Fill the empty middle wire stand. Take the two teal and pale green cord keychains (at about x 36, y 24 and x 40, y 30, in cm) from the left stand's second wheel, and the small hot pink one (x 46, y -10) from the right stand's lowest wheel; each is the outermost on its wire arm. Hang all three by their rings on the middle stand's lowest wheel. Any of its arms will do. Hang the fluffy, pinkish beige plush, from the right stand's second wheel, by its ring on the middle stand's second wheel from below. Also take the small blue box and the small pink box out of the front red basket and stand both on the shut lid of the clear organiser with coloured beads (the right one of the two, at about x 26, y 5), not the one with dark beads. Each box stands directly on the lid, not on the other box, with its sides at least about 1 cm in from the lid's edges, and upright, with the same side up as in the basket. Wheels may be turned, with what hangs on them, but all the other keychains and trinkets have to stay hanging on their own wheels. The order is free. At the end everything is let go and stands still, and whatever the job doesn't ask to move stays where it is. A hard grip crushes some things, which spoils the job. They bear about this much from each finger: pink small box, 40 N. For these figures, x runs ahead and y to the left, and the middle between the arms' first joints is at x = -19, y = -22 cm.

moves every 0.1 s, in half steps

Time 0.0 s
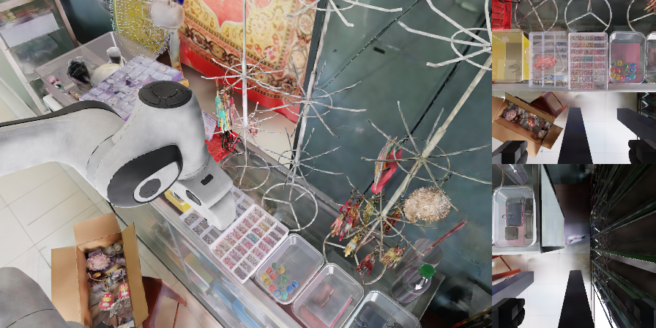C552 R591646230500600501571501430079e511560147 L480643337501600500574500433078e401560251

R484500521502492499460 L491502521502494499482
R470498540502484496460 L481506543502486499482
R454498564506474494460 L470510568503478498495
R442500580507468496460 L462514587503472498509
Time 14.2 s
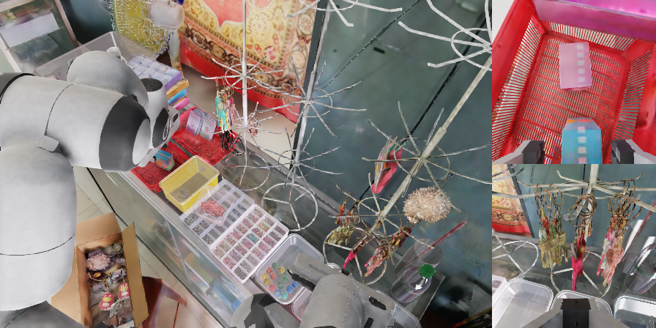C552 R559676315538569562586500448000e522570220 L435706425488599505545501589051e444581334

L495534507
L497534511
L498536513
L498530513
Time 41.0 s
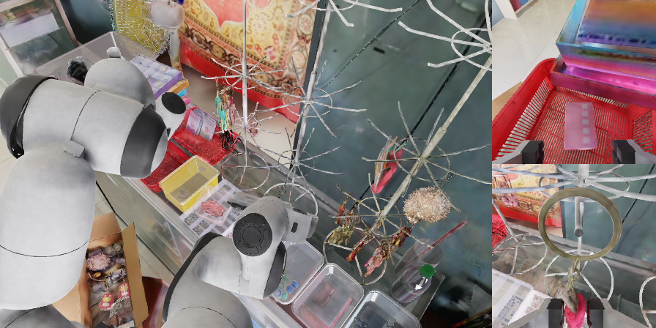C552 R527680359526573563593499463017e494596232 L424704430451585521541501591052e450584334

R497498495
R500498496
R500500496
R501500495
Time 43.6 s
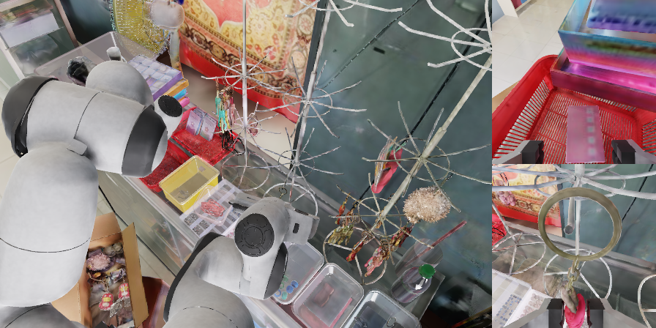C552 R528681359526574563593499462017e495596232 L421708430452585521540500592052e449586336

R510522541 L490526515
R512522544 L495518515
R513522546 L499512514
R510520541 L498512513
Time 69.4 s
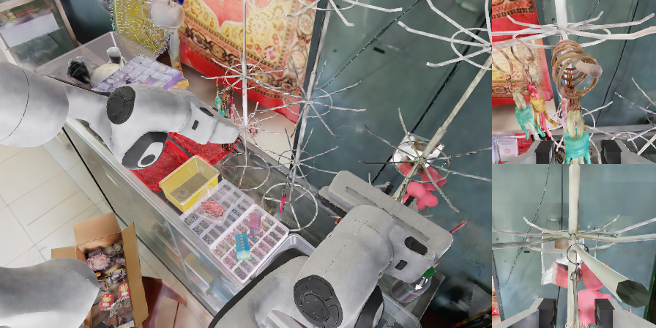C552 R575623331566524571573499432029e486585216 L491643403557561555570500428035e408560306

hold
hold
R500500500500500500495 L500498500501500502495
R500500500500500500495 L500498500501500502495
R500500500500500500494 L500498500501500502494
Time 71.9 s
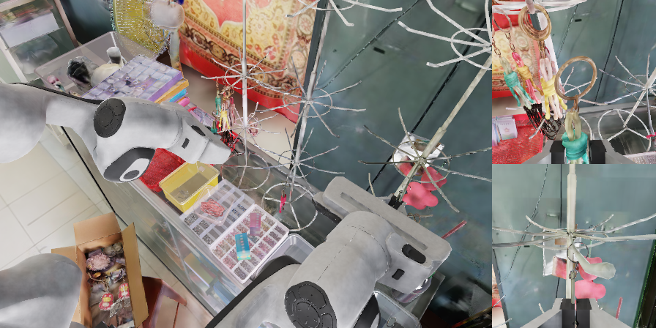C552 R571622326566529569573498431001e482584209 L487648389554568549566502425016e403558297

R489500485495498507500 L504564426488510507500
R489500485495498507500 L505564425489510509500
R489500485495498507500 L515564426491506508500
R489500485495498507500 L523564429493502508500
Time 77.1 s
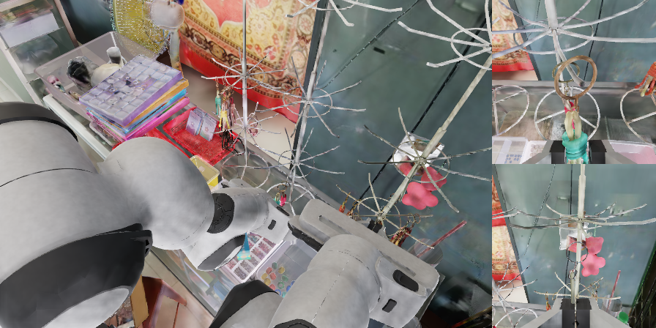C552 R558620313556544570578499438001e480575187 L525678359544575550575499434016e460563288

L514522524
L515520521
L514522520
L514524520
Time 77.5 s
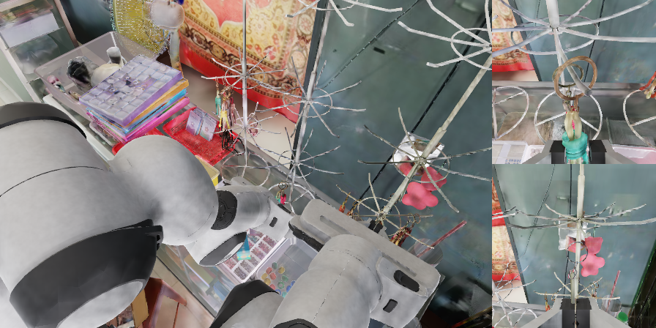C552 R558620313556544570578499437001e480575187 L525679361544575550575500434016e462564289

L512522516
L510518513
L509514508
L508512507
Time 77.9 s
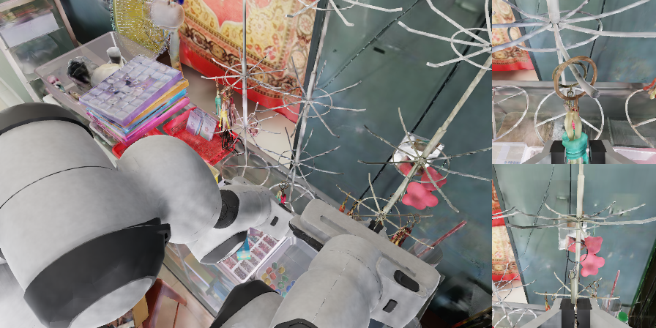C552 R558620313556544570578500437002e480575187 L526680362543575550575500434016e464565290

L508512507
L507510508
L507510508
L505508504
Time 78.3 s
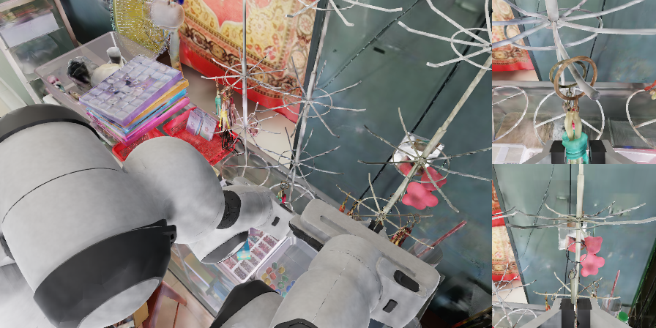C552 R558620313556544570578500437002e480575187 L527681362543575550576500435016e465566290

L504504502
hold
hold
hold
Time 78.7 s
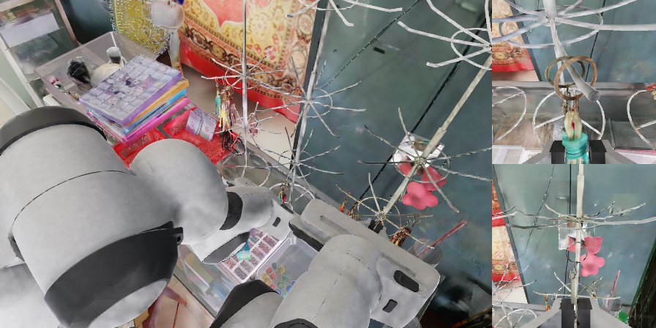C552 R558620313556544570578500437002e480575187 L527682363543575550576501435016e466567291

hold
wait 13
L496500498
L496502498
L495502499
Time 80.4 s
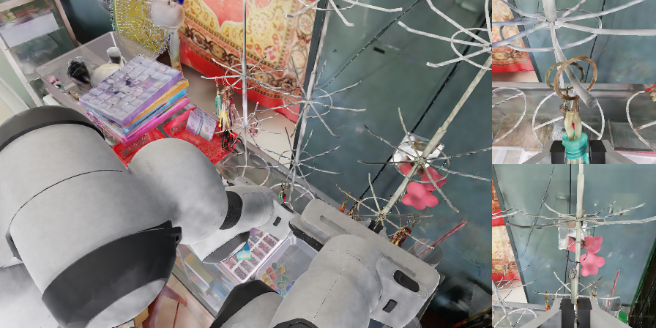C552 R558620313556544570578500437002e480575187 L527682363544574550576500435016e466566291

L496502498500500500519
L497502499500500500519
L497500499500500500512
hold
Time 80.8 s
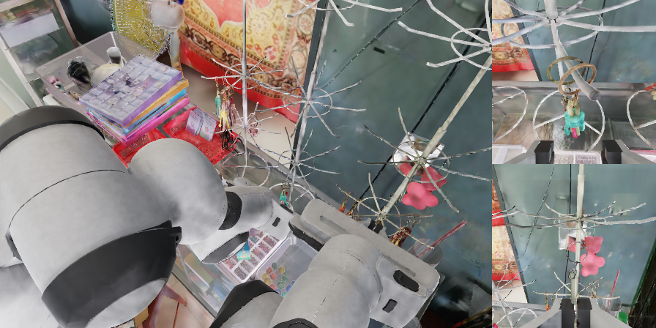C552 R558620313556544570578500437002e480575187 L527682362543575550576500435034e466566291

hold
hold
hold
hold
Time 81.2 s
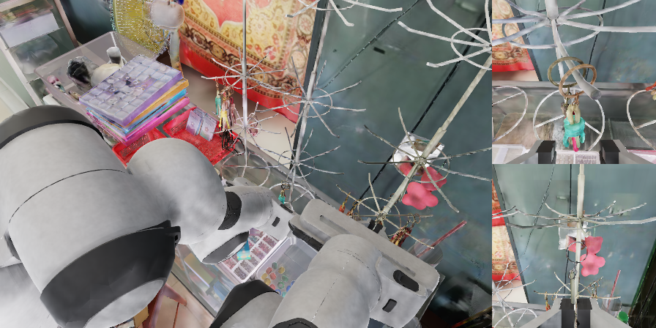C552 R558620313556544570578500437002e480575187 L527682362543575550576500435033e465566291

L490500487
L478500474
L464496461
L452492454
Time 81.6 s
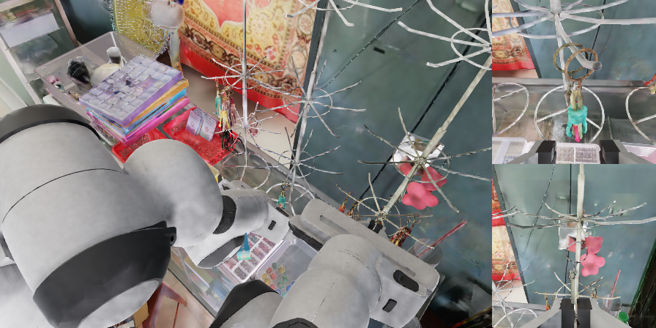C552 R558620313556544570578500437002e480575187 L524682360544575550576499435033e464565290

L439476471501504502500
L426460492500506504500
L423450510499508503500
L420444518498510504500
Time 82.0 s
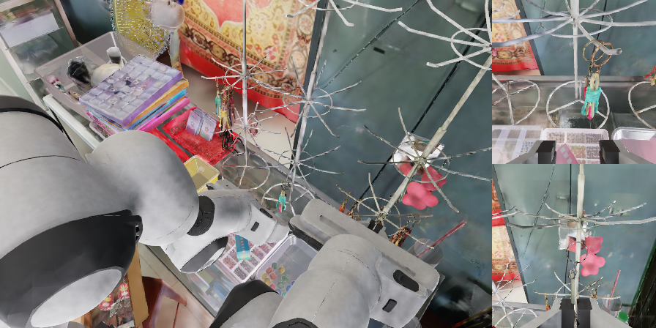C552 R558620313556544570578500437002e480575187 L514678359544574550575501434033e455561290

L420444521496512505500
L416442523494512506500
L436456514493510504500
R488496507 L438454513493512504500
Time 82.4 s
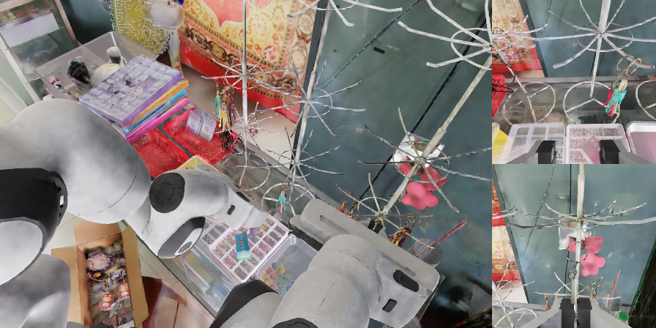C552 R558620313556544570578500437002e480575187 L503670363544576548573501431033e438556291

R474494515500498500500 L436454514493512504500
R464492521 L428452519494514506500
R467494519500496500500 L439460515496512505500
R455496526499494498500 L437456516495512503500
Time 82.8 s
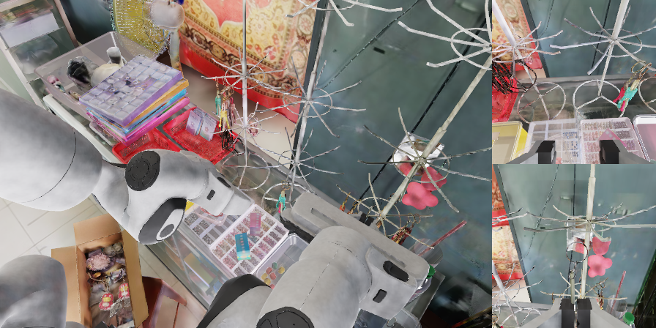C552 R554619316555545570579500438002e478577187 L494664367545577545570501428033e422554290

R443498533499494498500 L435456515495512503500
R432496542500492500500 L427452522496514505500
R444496535 L440460516495512503500
R445498541500494500500 L443458526497512502500
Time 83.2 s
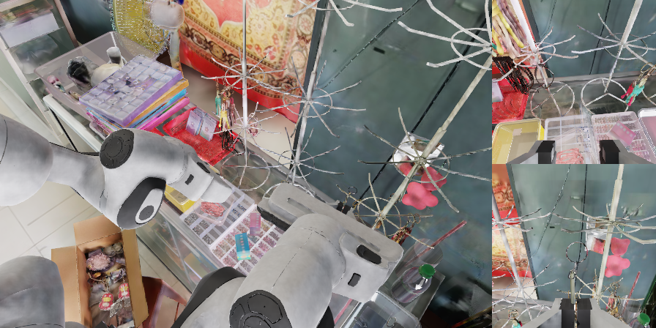C552 R545618321552545572581500442002e476579187 L485658371546578542567501426033e406555285

R445500548 L446458534497516499500
R438500557497494499500 L444456546500518500500
R454500548 L458464543500514500500
R455504554499496498500 L471464554501516495500
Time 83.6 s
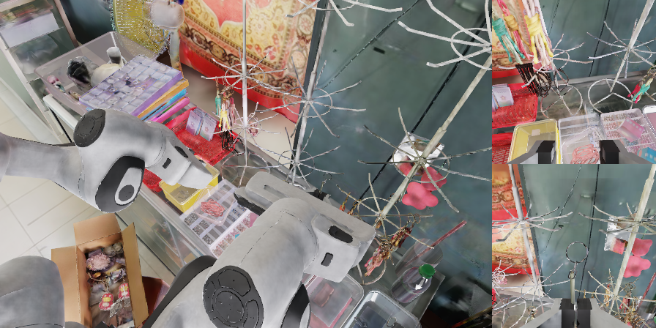C552 R537617327549547573583500444002e474582188 L477653376548578540563501423033e394558283

R456508560498494501500 L483466566503520494500
R451512570498494501500 L486466580505524493500
R462510559 L491474568501520495500
R464510562498496501500 L498476573502520492500
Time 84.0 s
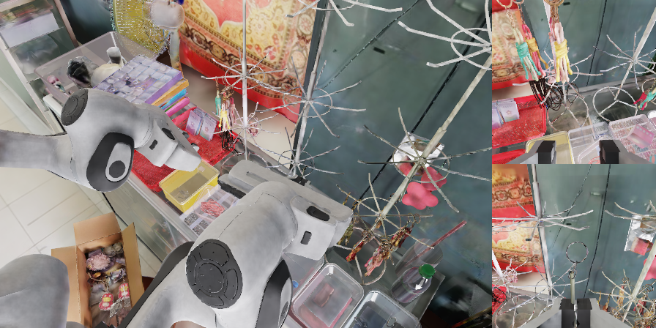C552 R530618335547548574585500447002e473585193 L473648386555574539557501418033e383564288

R465512564497494502500 L505480580506522490500
R462514570497494502500 L510480593506524487500
R470510556 L512486576503520489500
R483508551 L512486576503520489500
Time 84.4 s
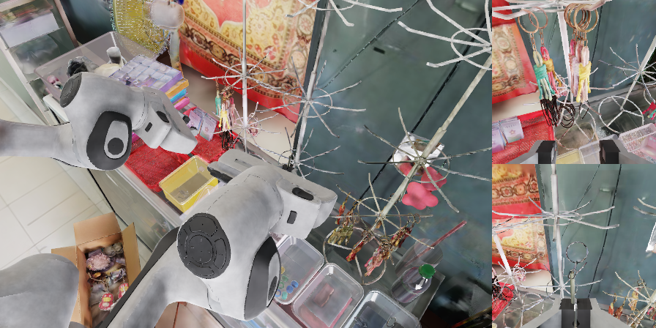C552 R525620343544550574586500449002e474587199 L473645397563568537550501413033e377571297

R493506543 L512486572503520489500
R497508539500498500500 L512488572505518488500
R498508536 L510490566503518489500
R498506529 L511494556501516490500
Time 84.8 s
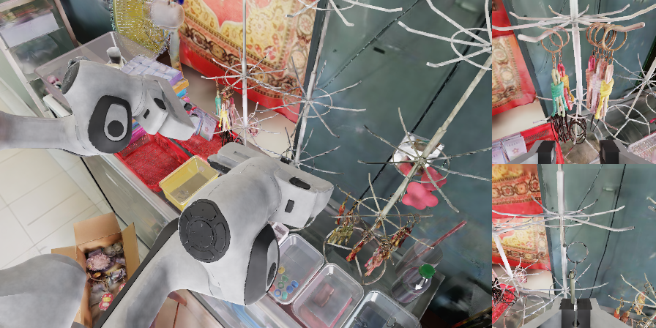C552 R525621348544550574586499450002e474588203 L473642406569564535544501410033e372577305

R499506526 L511496547500514493500
R499506522 L510496541500512493500
R499508519 L510498533500512496500
R499508519 L509500532500510496500
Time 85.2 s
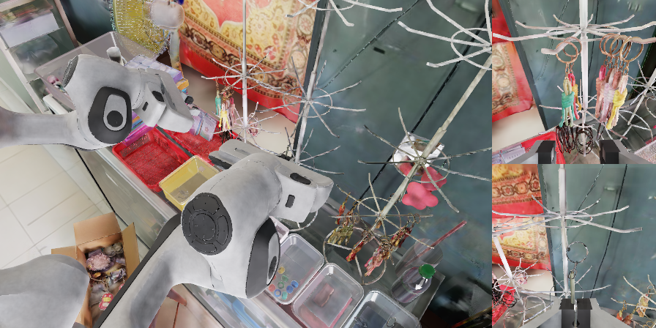C552 R525621350544550575586499450002e475589205 L474641411573560533541501409033e370582309

R498508517 L508502530501510497500
R500508516 L508502530501510497500
R500508516 L509502527499510498500
R499506514 L509504523500508500500
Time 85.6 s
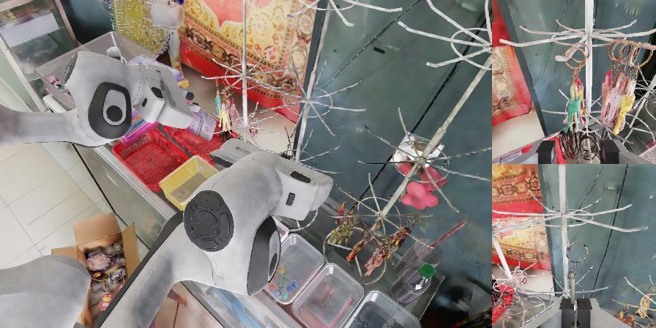C552 R526622351544551574586499450002e476589206 L474640413575558532539500408033e368585311

R498504513 L508506518498508501500
R496502509 L508508514499506503500
R498502508 L507508512499506503500
R497504506 L506508510499506503500
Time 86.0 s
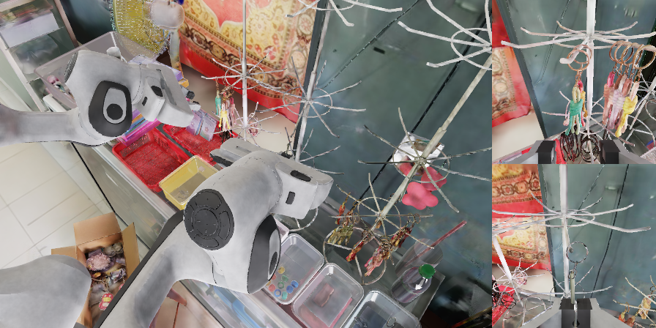C552 R526622352544551574587499450002e476589207 L474640414575558531538500408033e368586312

R497504506 L506506510499506503500
R499502505 L506506510
L504502507
L502502503
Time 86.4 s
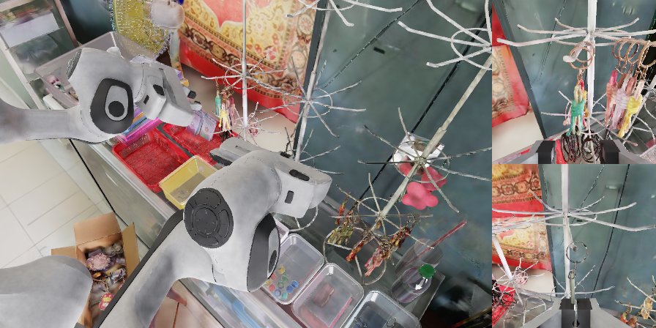C552 R525623352544551575587499450002e476590207 L475641415575559529536500407033e369587314

hold
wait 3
R503498501 L515508503
R505500504 L533518509
R505502509 L548524516
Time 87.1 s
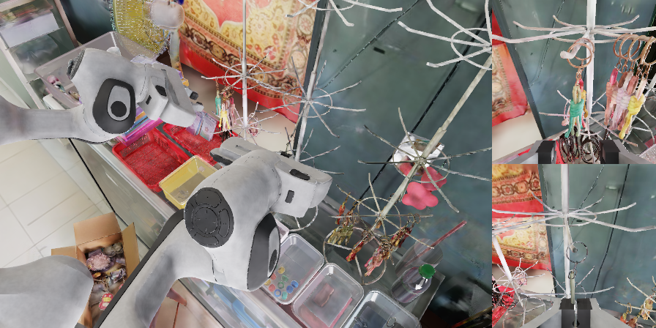C552 R526623353544550575587499450002e476590208 L477643416576559528535499406033e370587316

R506504510 L559526521
R505504513 L555518523
R505506513 L548512523
R504506514 L536506523503494501500
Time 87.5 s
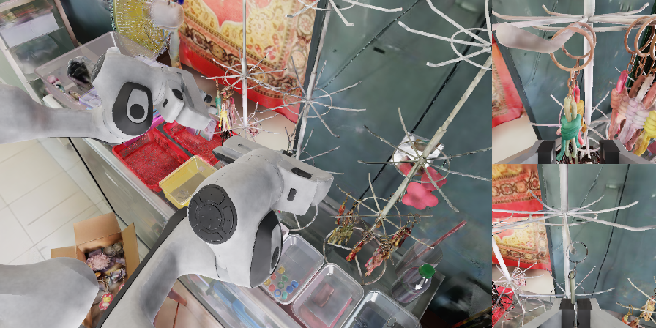C552 R527624354544551574586500450002e477590209 L485647418576559527533500406033e374588323

R505506516 L529504522503492501500
R506506518505498497500 L517500518501492502500
R507504519509498495500 L510498513501492502500
R507506519510498494500 L503494510500492500500
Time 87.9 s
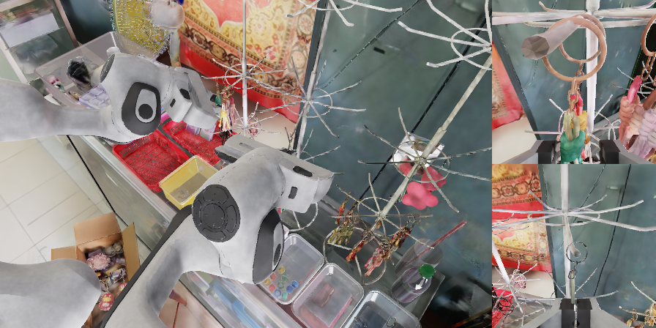C552 R528625356544549576587500450002e477591212 L489648419577559527533500406033e377589326

R508506521510500494500 L498494508500492500500
R508504521510500494500 L497494506500492500500
R508502521510500494500 L499494505500492500500
R505500516509500495500 L499496503498492501500
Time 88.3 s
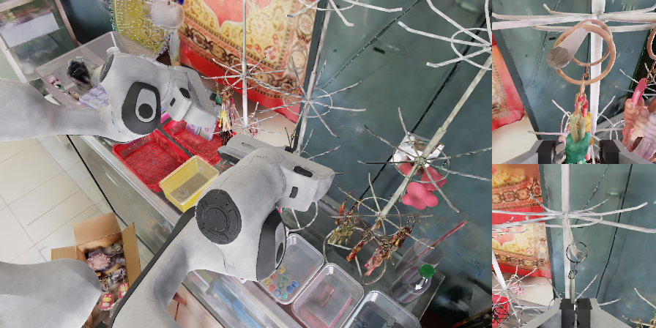C552 R529626359545544578587499450002e478594214 L488647420577558528535500406033e377589326

R505500516510500497500 L500498500499494503500
R506500518511500496500
R504500514510500497500
R502500511508500498500 L500502496
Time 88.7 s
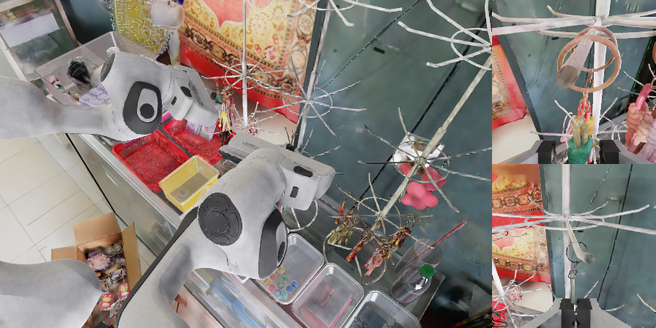C552 R530626361546541579587499450002e478596216 L489647420575559530536500407033e378587325

R501500506 L498502497
L498504497
L500504496
L500502496
